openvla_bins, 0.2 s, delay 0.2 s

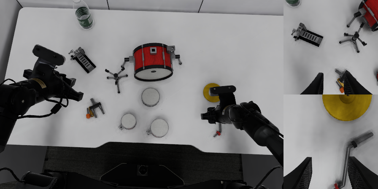R 268 69 808, -2 8 100, 99 -11 2, 44. L -216 -41 646, 21 -22 95, 91 39 -11, 24. Camera 864, 0 -27 -96

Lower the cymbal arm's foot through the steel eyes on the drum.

132 133 126 122 131 131 115 125 131 126 129 127 121 60
